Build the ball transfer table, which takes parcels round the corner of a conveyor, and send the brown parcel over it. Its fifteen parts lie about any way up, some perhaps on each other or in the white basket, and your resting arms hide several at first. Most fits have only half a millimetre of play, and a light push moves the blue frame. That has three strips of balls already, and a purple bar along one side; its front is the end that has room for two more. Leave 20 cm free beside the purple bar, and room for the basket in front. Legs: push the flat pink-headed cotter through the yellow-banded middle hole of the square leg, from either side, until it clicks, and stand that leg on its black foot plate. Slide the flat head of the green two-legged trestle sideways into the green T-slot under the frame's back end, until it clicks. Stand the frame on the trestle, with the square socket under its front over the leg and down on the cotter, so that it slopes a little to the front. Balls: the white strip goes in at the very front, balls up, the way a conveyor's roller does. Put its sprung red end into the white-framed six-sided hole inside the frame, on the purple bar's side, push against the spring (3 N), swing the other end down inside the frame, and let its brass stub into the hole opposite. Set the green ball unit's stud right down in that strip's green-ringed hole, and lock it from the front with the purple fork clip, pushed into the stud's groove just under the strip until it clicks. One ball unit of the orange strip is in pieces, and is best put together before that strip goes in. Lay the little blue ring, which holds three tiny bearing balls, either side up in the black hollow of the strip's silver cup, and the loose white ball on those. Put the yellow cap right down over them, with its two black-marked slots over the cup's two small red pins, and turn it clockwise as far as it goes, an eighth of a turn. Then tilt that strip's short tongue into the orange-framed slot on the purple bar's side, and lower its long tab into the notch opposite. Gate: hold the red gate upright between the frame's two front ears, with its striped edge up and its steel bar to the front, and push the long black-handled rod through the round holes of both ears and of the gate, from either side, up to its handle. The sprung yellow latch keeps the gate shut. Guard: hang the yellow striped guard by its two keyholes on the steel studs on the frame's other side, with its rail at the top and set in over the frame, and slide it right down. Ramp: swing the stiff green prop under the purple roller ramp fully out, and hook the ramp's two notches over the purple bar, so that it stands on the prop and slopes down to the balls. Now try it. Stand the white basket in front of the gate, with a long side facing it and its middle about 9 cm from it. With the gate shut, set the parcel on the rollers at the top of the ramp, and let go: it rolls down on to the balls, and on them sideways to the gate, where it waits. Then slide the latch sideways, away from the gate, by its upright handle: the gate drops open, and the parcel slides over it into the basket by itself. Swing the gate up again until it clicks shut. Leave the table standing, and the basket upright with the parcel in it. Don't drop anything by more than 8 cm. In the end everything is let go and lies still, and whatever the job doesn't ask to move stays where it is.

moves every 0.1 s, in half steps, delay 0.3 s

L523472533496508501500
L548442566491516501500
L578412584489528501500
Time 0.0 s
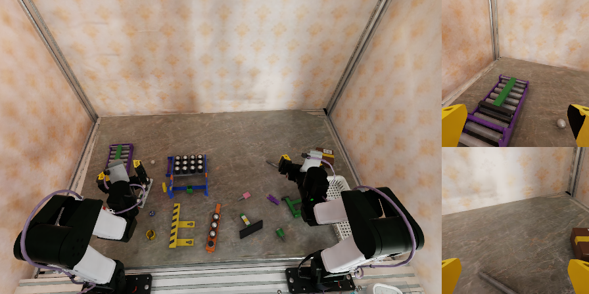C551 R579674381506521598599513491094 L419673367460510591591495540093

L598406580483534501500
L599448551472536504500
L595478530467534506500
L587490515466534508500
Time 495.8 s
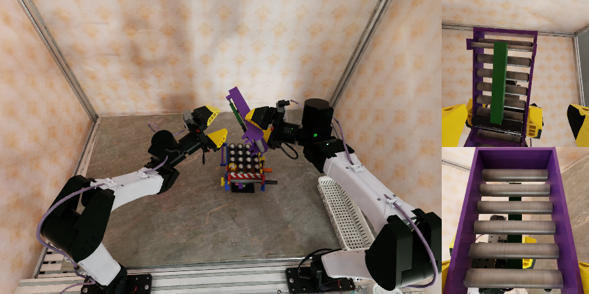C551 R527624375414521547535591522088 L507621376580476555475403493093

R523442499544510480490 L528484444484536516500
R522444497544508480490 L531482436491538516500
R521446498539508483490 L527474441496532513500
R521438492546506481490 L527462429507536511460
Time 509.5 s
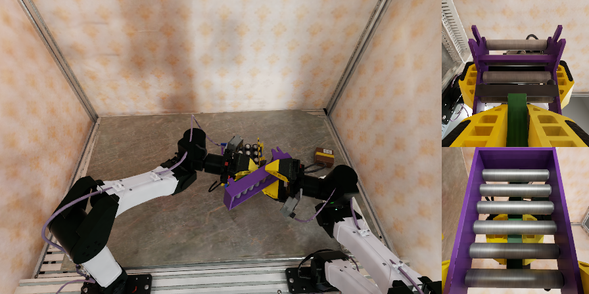C551 R533636336402495521504400493088 L531635339598503482502400494016

R492482525501516503490 L466474554503464497490
R492480525502518501490 L466474554503464497490
R492478525502516501490 L466474554503462497490
R490478524502516501490 L464476554503462497490
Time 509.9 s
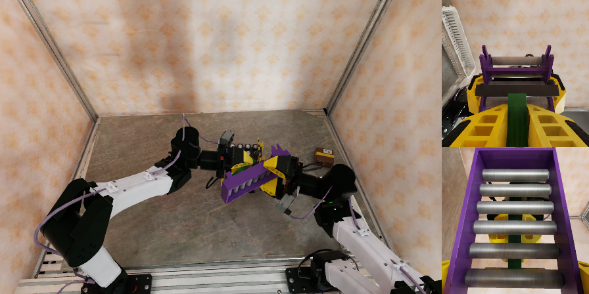C551 R532635339404494527504400493088 L528634346600503496503400494016

R491480522502516501490 L465478552503462497490
R490480524502516501490 L463478551503462497490
R490478524503516499490 L463476549503462497490
R490478524503516499490 L461476549504462495490
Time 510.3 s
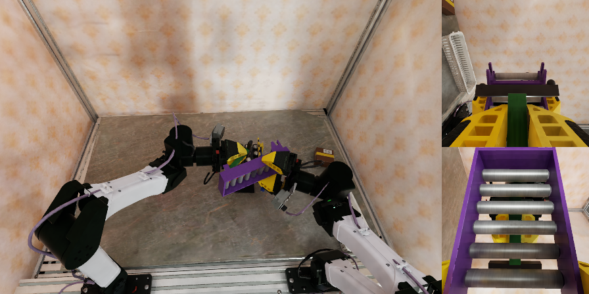C551 R531634342406495534503400494088 L523633354599502513502400495016

R490478524503516499490 L462476547503462497490
R491482522502516501490 L462478547501462496490
R488480524502514501490 L461476544501462496490
R486480523503514499490 L459478542502462494490
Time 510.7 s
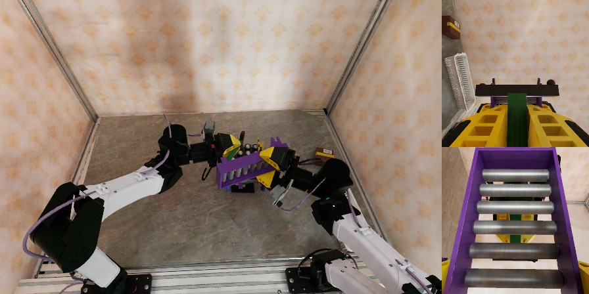C551 R530632345409496541502400494088 L519631361596499528501400495016

R486478523503514499490 L458476541502462494490
R487476521503514497490 L458476541502462494490
R487476521503514497490 L456474539502462494490
R487478521503512497490 L457474537502462494490
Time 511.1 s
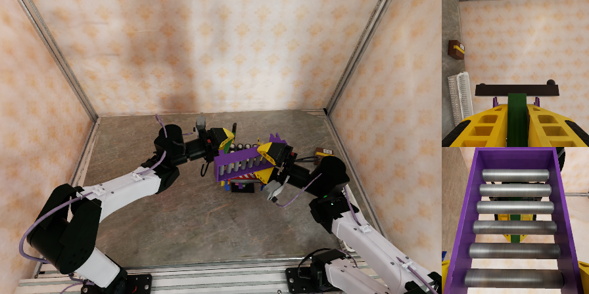C551 R529632349412497547501400495088 L514630368590498543500400495016

R485478520503512497490 L456476534502464494490
R485480520503512497490 L456478532502464494490
R486478519503512497490 L456476532502464494490
R486478519505512497490 L457476530502464494490
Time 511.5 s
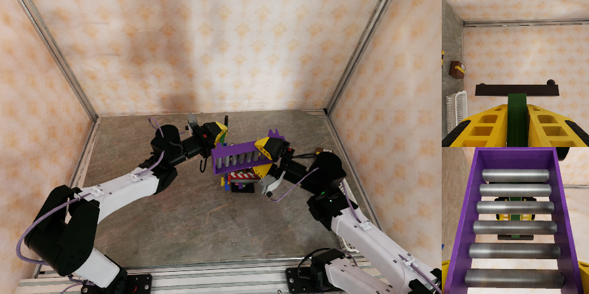C551 R528630352416499553499400495088 L509629374582496558498400496016

R484476518505512497490 L455474528502466494490
R484478518505510497490 L456476526502466494490
R486480512504506499490 L466478514503474497490
R486480510504506499490 L469478511503476497490
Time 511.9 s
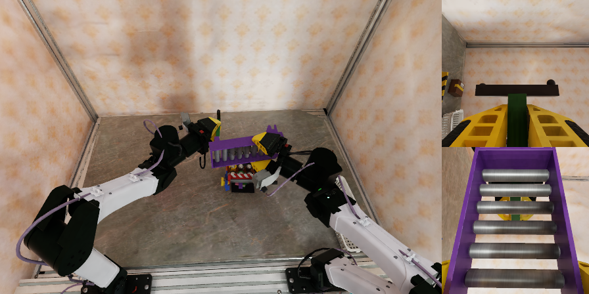C551 R527629355419500559497400496088 L505629379573495569496400497016

R487480508504506499490 L472478510503478497490
R486478510505506497490 L472476510503478497490
R487478508505506497490 L474476509503478497490
R489478509504506499490 L476476509503480499490
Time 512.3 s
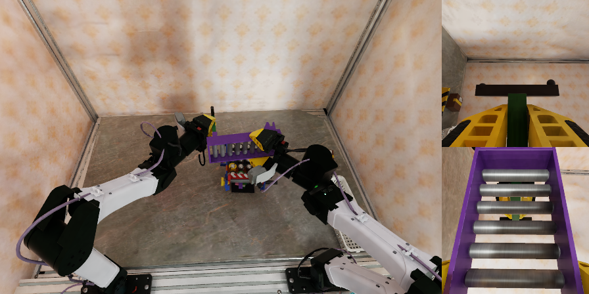C551 R525628358422502562495400496088 L501629383564494577494400497016

R489480507504506499490 L477478507503480499490
R489480509504506499490 L477478507503480499490
R491480508504506499490 L477478507503480499490
R494482506504504501490 L482478505502482501490
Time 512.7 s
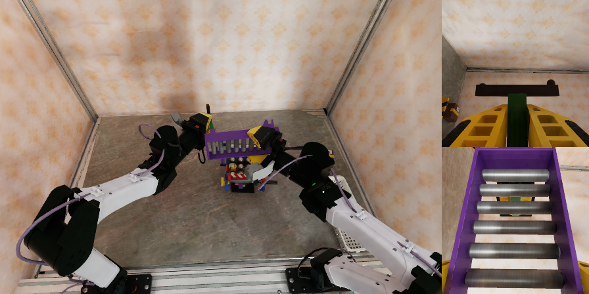C551 R524627359424503565493400497088 L498628385557494582493400498016

R496482505506504502490 L484478503502486501490
R496482505506504502490 L484478503504486501490
R496482505506504502490 L484478503504488501490
R497482503506504502490 L485478501504488501490
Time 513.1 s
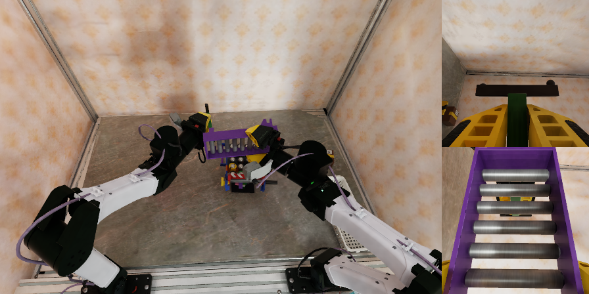C551 R523627360424504565492400497088 L497628386555494583492400498016

R499484504506504502490 L485478501504490501490
R501486503 L489480501504492501490
R503488503 L491484501501494503490
R505492506 L493488502
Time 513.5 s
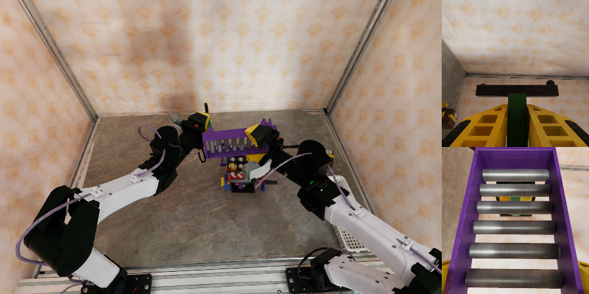C551 R523627360424504565492400496088 L497628386553493585492400497016

R505494506 L494492505
R505496506 L496494505
R505500504
R505500504
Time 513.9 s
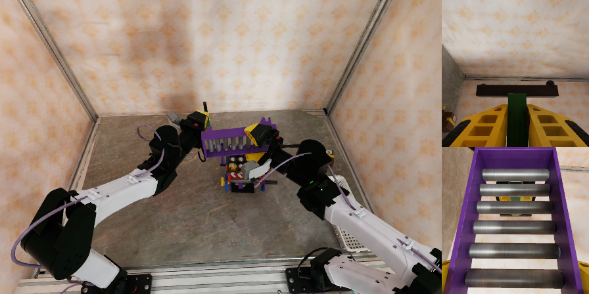C551 R522625360424502565493400495088 L496626385551493586493400496016

R505502504
R505502504
R503502503
hold
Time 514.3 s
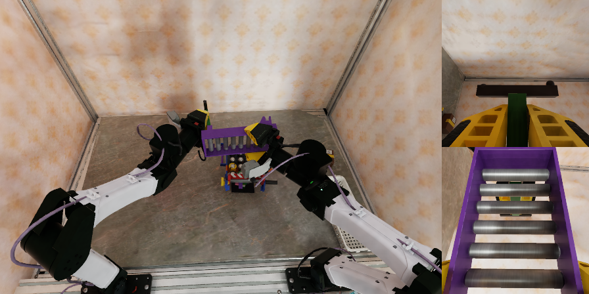C551 R522625360424501565493400495088 L496625386550493586493400496016

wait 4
L500504500500500500517
L500504500500500500517
L500502500500502500515
R490502491497490501490 L508500494
R488502486497486501490 L511500493501506498500
R488502486497486501490 L511498491501508498500
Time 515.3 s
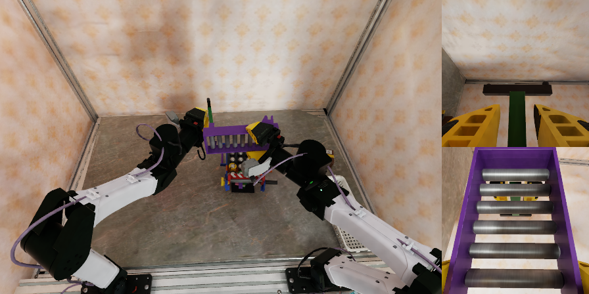C551 R524625362429501570492400494088 L494626387548494588494400496031

R488502486497488501490 L506490481503506497500
R489502488497490501490 L498480472506506495500
R492502491497492501490 L491486463505506497500
R495502494 L487500460
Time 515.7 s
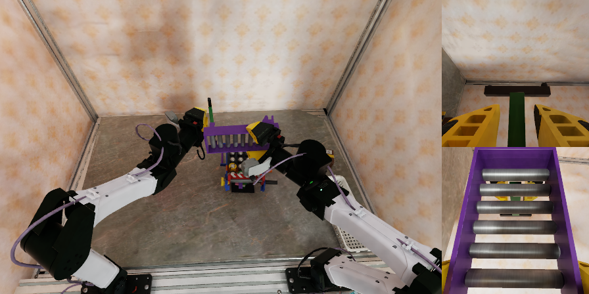C551 R523625361428502569492400494088 L494626387548494588493400496032

L493516468
L500524475
L501524477
L499522477497504501500
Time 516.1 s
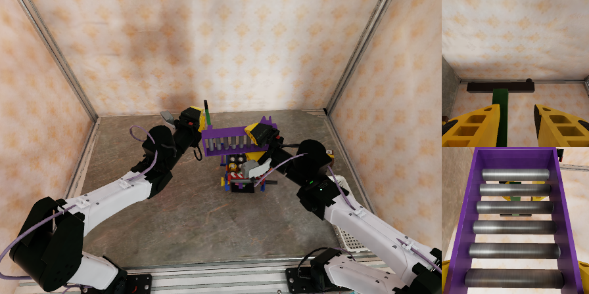C551 R522625360425502566493400494088 L492622382548490587491401494032

L497516476
L495514475
L495518475
L498518480
